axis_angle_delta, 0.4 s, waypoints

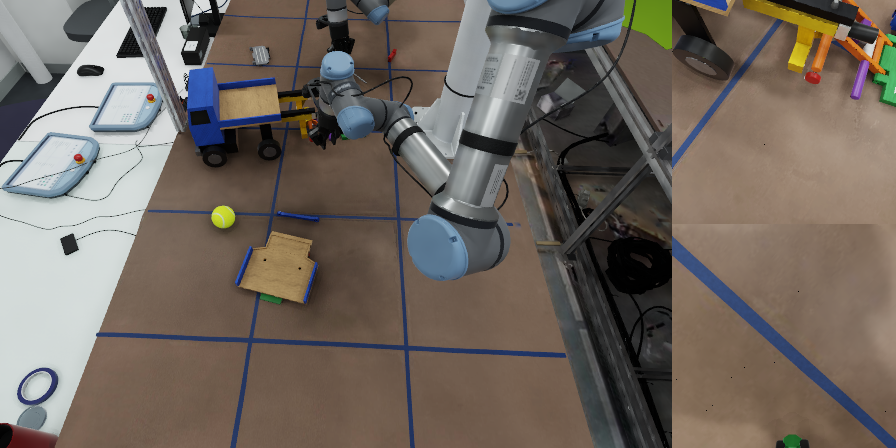R 400 -358 47, -14 15 -98, -73 -68 0, 12. L 433 243 174, 9 -21 -97, -84 -53 4, 33. Camera 379 1118 998, 2 -57 -82, -100 -3 0

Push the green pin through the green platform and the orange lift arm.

right position: -2.6 11.9 4.0; rotation: -0.06 -0.09 0.99 30.3; gripper: 0.0
left position: -0.1 8.5 6.1; rotation: 0.56 0.34 0.76 19.4; gripper: 3.3
